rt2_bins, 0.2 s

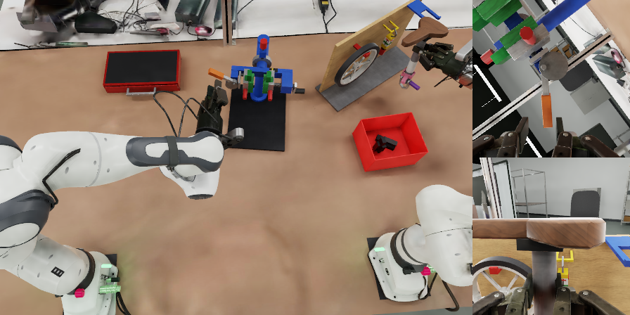R 656 -657 288, 78 59 -18, 60 -80 -1, 28. L 481 59 363, 99 -13 -1, 7 59 -81, 36. Camera -164 24 1267, 41 -2 -91, -6 -100 -1

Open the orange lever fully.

0 142 109 122 131 120 125 255 128 128 128 128 128 128 150
